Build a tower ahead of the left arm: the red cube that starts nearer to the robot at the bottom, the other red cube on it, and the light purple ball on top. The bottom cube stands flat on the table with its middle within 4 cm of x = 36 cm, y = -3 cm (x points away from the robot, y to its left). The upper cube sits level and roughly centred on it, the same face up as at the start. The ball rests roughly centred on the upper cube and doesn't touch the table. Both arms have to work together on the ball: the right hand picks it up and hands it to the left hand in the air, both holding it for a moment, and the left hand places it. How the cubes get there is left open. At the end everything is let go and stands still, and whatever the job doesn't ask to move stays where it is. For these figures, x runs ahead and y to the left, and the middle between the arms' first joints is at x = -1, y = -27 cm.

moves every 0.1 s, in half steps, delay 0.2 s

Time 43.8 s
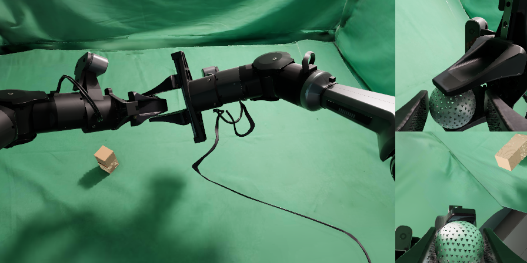C555 R481601334406533498525568431040 L485601334579539548560433456050

L498502502500498502492
L498500500500498500492
L500498498500500500492
L500498498500500500492
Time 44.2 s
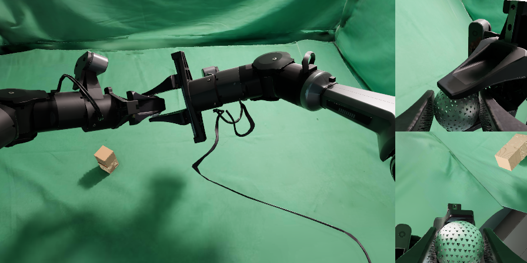C555 R481601334406533498525568431040 L485602335578539549561434456040

L500498498500500500495
L500498498500500500495
L500498498500500500506
hold
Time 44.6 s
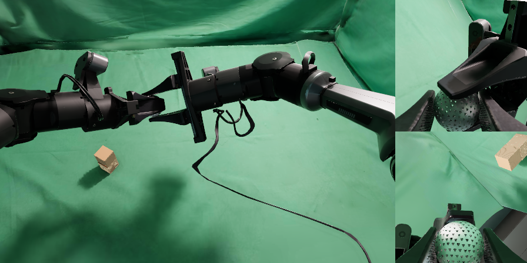C555 R481601334406533498525568431040 L485602335578539549561434456039

hold
hold
R500500500500500500523
R500500500500500500523
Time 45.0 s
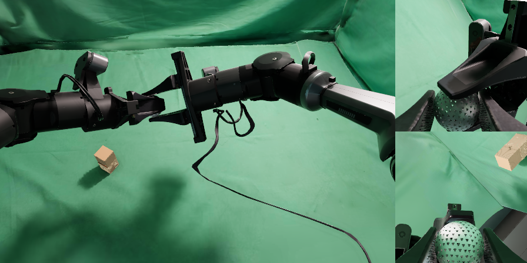C555 R481601334406533498525568431040 L485602335578540549561434456039

R500500500500500500513
hold
hold
hold
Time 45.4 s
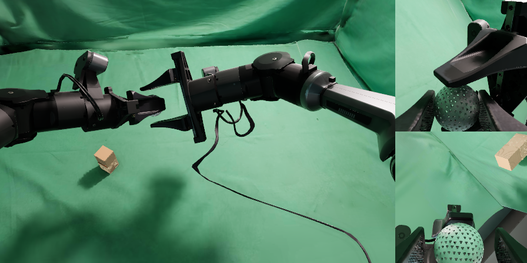C555 R481601334406533498525568431061 L485601335578539549561434456039

hold
R508498499500502498514 L477496488
R514496499502504498514 L452488473
R524494500502506496507 L433500464498500516500
R532486501507508495500 L425514461497500530500
R540482504509512495500 L427536463496498542500
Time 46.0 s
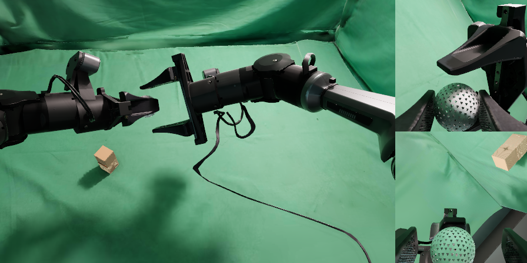C555 R481602333406534498526567430074 L481600333577540549562435456039

R544482506509512495500 L429550465496498546500
R542484504511512495500 L430562471495496548500
R542488502511512495500 L428566479497494550500
R542490498511512493500 L429568483497494550500
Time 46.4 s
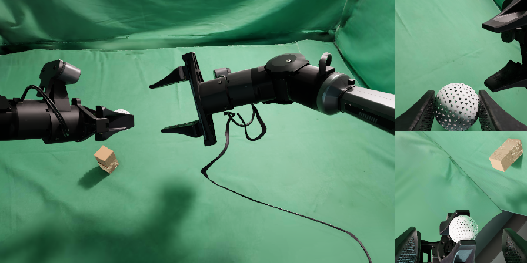C555 R486600332407536503524568431075 L470604326568556548574449455039

R541490496509512493500 L429568485497494550500
R530490499509508495500 L450546493499494534500
R526492498508508497500 L456542494501494532500
R526494496506508497500 L463540492501496530500
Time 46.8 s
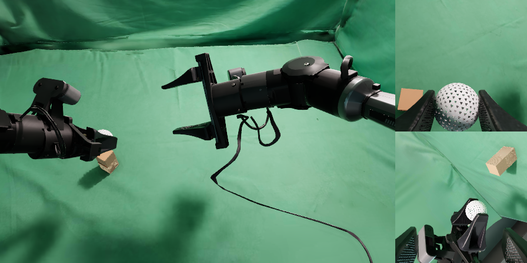C555 R492599331408538509523570432075 L459614323550573548585470457039

R526494496506508497500 L461540492501496530500
R520492500506506499500 L470528497500496520500
R518492502506506499500 L476522498500496518500
R516492502506506499500 L478520498500496516500
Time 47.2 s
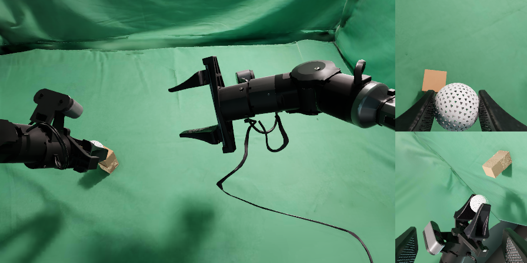C555 R495599329409540511523570433075 L453620321537580548589484458039

R516492502504506498500 L478522498500498516500
R514492501504506498500 L480518498503498514500
R514492501504506498500 L484516500503498512500
R514492501504506498500 L484516500503498512500
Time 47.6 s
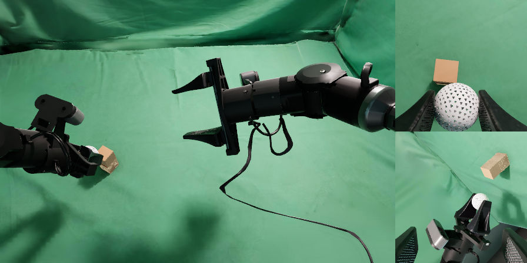C555 R496599328410541513522571433075 L450623320530583548590492458039

R514492501504506500500 L484514500501496512500
R512494499504504500500 L484514500501496510500
R510494503 L490510501501498506500
R508492505 L494506503
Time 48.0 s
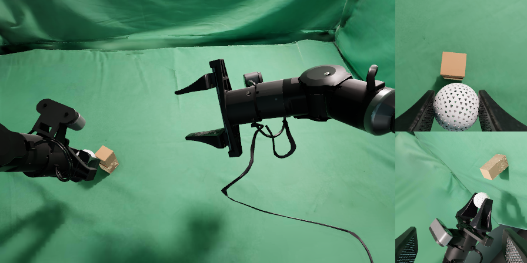C555 R498599327410541515522571434075 L448626319524585548591498458039

R507490507 L496504504
R507490507 L496502504
R507490507 L496502504
R506492505 L496502504
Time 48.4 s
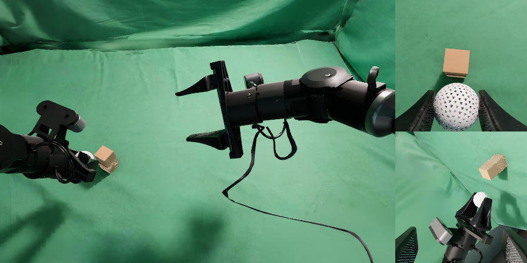C555 R498599327410541515522572434075 L447626319523585548591499459039

R504496502 L498502504
L498502502
hold
hold
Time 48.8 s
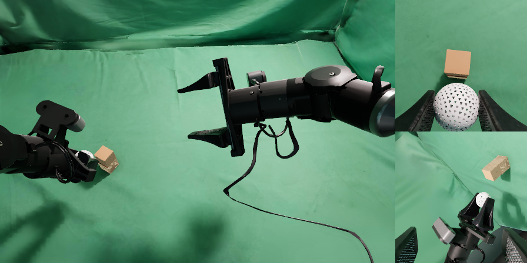C555 R499598328410541516521573434075 L447626319522585549591499459039

hold
L510506521
L519508538
L524506546
L522500544
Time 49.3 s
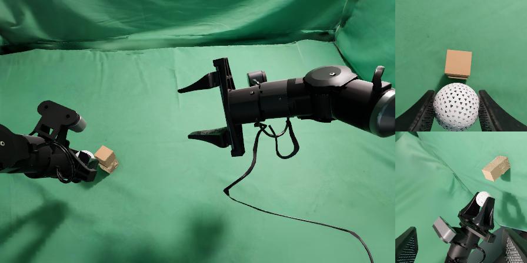C555 R499598328410541517521573434075 L447627320522585548591500458039

L519500538
L515502532
L513504527
L512504525
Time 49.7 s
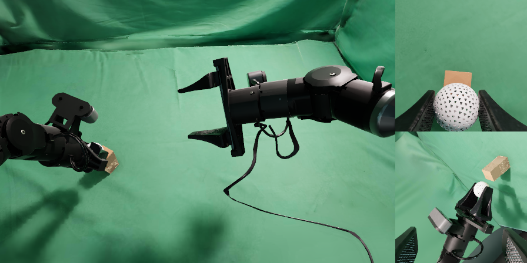C555 R499598328410541517521573434075 L450629326522585548591500458039

L510500519
L507502515
L505506511
L505504509
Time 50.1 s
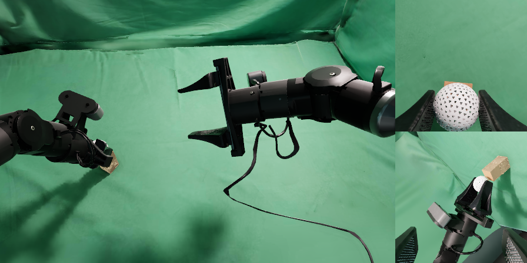C555 R499598328410541517521573434075 L451631329522585548591500458039

L505506507
L506506505
L506506503
L506506501
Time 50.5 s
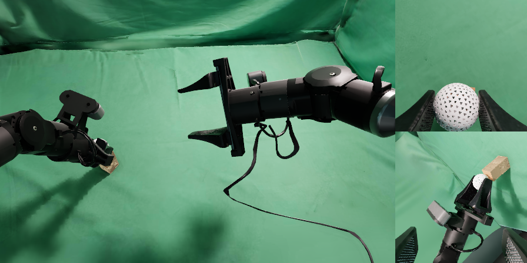C555 R499598328410541517521573434075 L451631330521585549591501459039

L506504499
L506504499
L506502501
L504502500
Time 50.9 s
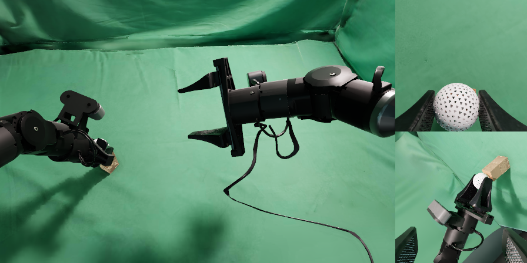C555 R499598328410541517521573434075 L451632330521585549591501459039

hold
hold
hold
hold
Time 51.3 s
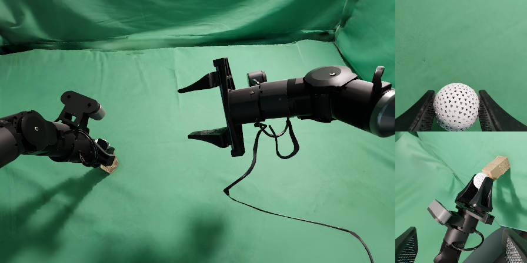C555 R499598328410541517521573434075 L452632330522585549591500459039

L502500500500500500516
L502500500500500500516
L500500500500500500509
hold
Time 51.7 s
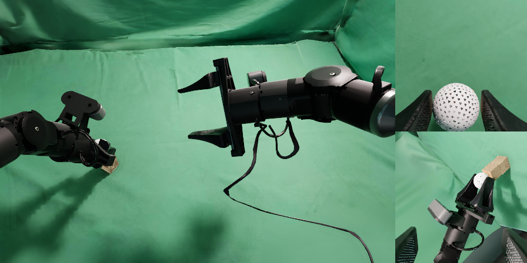C555 R499598328410541517521573434075 L452632330522585548591500459049

hold
hold
L497478494500498500520
L493458489500498500520
L481428462500500500516
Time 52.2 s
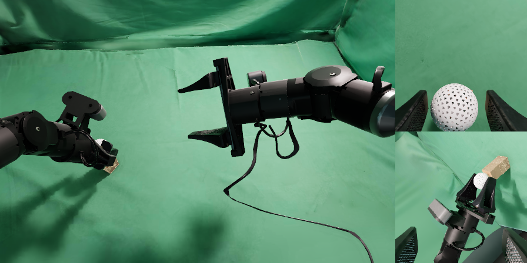C555 R499598328410541517521573434075 L452632330522585548591500459059

L472404439500500500507
L475428449
L483462472
L491486491
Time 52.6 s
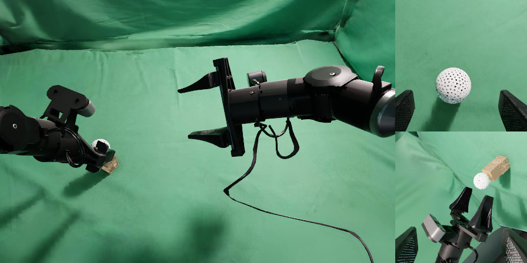C555 R499598328410541517521573434075 L450622324523584549591500458079

L494492495
L494492497
L494490497
L496492500
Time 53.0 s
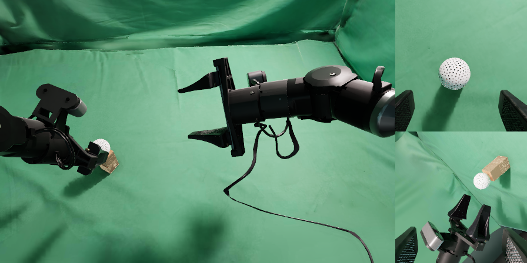C555 R499598328410541517521573434075 L449620322522585548591499458079

L498494500
hold
hold
hold
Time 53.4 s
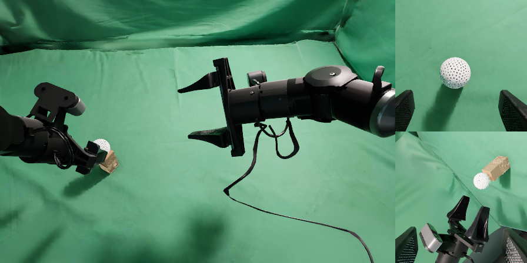C555 R499598328410541517521573434075 L449619322522585548591500459079

hold
hold
hold
hold
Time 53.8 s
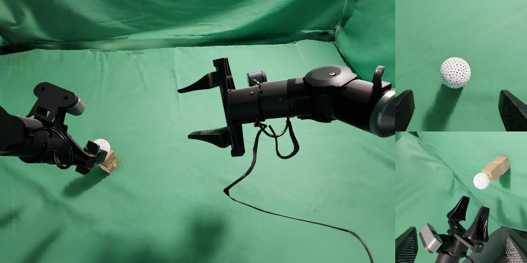C555 R499598328410541517521573434075 L449618322522585548591500459079

hold
hold
hold
hold
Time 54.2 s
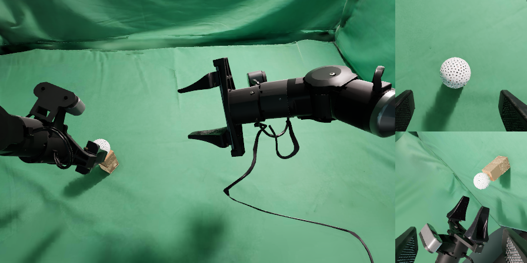C555 R499598328410541517521573434075 L449618322522585548591500459079

hold
hold
hold
hold
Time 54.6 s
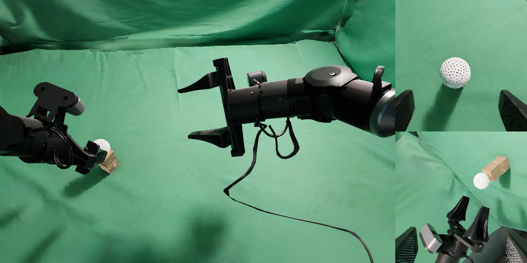C555 R499598328410541517521573434075 L449618322522585548591500459079

done
